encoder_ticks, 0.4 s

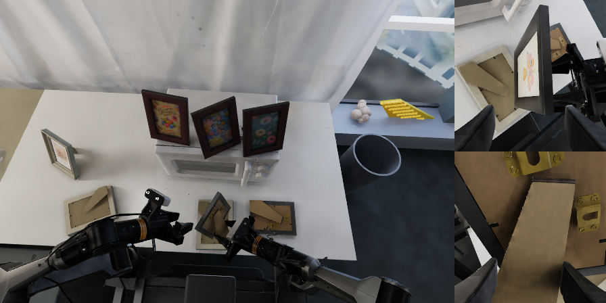R joints 63 61 -13 -14 -13 28, 112 -32 153, 32 79 -52, 83 -49 -24, 53. L joints -57 49 -52 -2 56 -39, 110 88 287, 30 -61 -73, -46 -77 45, 58. Camera 4 -38 992, 43 1 -90, 7 -100 2
2761,2740,1904,1885,1900,2370,53,1404,2602,1458,2030,2687,1609,58

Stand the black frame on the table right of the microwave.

2761,2738,1904,1885,1900,2370,13,1331,2631,1446,2110,2694,1525,58
